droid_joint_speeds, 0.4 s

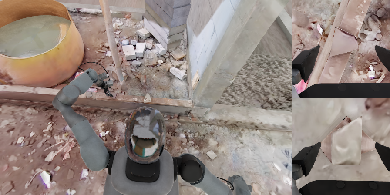R joints -115 33 38 67 146 0 29, -40 -746 111, -8 -33 -94, -97 24 0, 89. L joints -49 -49 118 -58 -70 7 55, 606 343 408, 14 -35 -93, -93 -38 0, 91. Camera -102 -3 1540, 52 3 -85, 9 -100 2

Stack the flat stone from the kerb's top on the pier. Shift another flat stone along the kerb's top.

[-0.18, 0.03, 0.24, 0.14, -0.04, -0.02, 0.09, 0.03, 0.00, 0.00, 0.00, 0.00, 0.00, 0.00, 0.00, 0.02]
